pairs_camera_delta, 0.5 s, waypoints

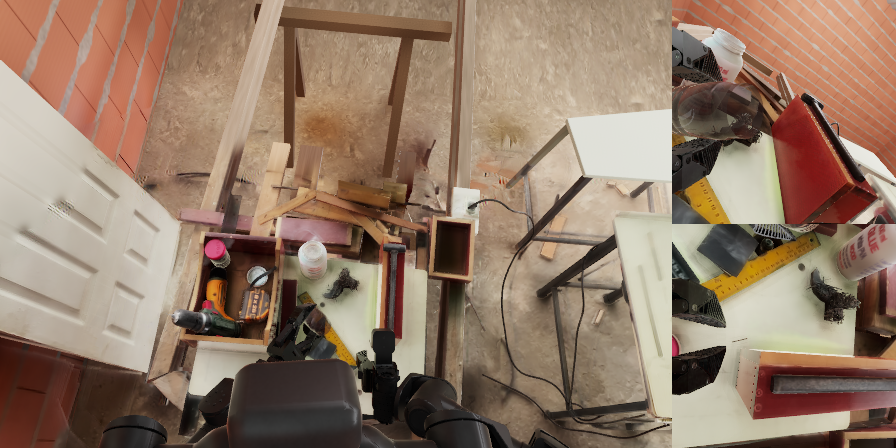R 90 331 1261, -5 -11 99, 100 1 5, 22. L -46 224 1267, 53 -65 55, 41 76 50, 49. Camera 1348, 2 -39 -92

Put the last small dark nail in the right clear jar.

R: position x=+5 y=+0 z=+21 rotation rx=-1.2 ry=+3.0 rz=+2.2 grip=+1 | L: grip=-19
